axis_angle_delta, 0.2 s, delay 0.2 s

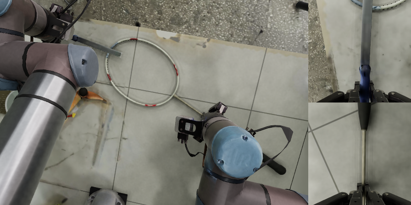R 400 -74 19, 1 1 -100, -91 41 0, 7. L 581 417 31, 1 11 -99, -99 15 1, 19. Camera 500 55 642, -13 6 -99, 18 -98 -9

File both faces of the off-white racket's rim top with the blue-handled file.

right position: 0.0 0.0 0.0; gripper: 0.0
left position: 0.5 3.6 -0.7; rotation: 0.94 -0.16 -0.29 1.1; gripper: 0.0
